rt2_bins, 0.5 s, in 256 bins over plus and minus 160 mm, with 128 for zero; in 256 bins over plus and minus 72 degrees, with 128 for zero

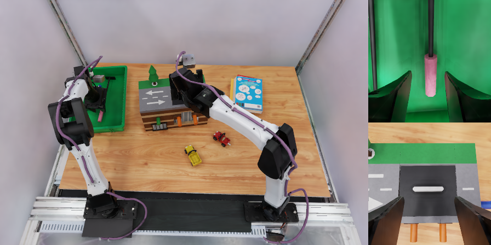R 411 27 244, 86 14 -50, 17 -99 1, 70. L 445 434 36, 33 0 -94, -2 -100 -1, 41. Camera -164 19 960, 51 1 -86, 2 -100 0

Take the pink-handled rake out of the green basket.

0 128 128 128 128 128 128 56 128 129 128 128 128 128 136
